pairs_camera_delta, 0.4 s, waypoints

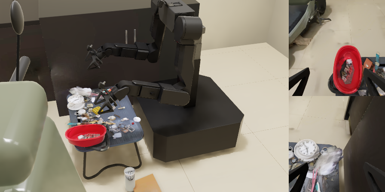R -371 -208 2081, -80 56 20, -28 -65 71, 99. L -239 59 1643, -79 61 3, -31 -45 84, 99. Base. Camera 1227, 0 -83 -56

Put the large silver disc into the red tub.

R: position x=+0 y=+0 z=+0 rotation rx=+0.0 ry=+0.0 rz=+0.1 | L: position x=+18 y=-14 z=+154 rotation rx=+15.2 ry=+9.0 rz=-6.9 | base forward=+0 left=+0 turn_left=+0.0
